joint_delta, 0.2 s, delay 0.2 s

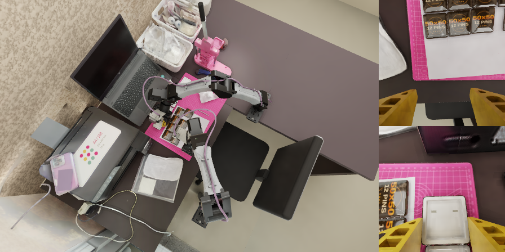R joints 29 146 117 -35 -37 -51, 449 57 26, 1 70 -71, 100 -1 0, 48. L joints -48 91 70 -59 -8 -48, 229 88 129, 23 -4 -97, 0 -100 4, 61. Camera 145 247 1147, 13 -22 -97, -87 -49 0

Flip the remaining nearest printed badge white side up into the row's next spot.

R500503487524509495490 L500500500500500500499
